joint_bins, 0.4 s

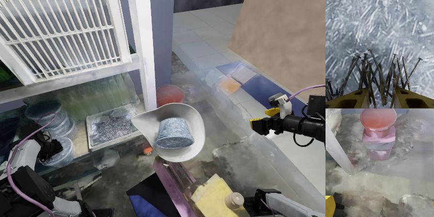R joints -4 63 92 -70 -23 -18, 259 -352 375, 73 34 -59, 42 -91 -1, 89. L joints 34 91 69 -46 -2 -3, 296 608 114, 27 23 -93, 62 -79 -2, 20. Camera -54 55 836, 64 -4 -77, -7 -100 -1

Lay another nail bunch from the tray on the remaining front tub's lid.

128 128 128 128 128 128 243 128 127 126 130 128 128 92
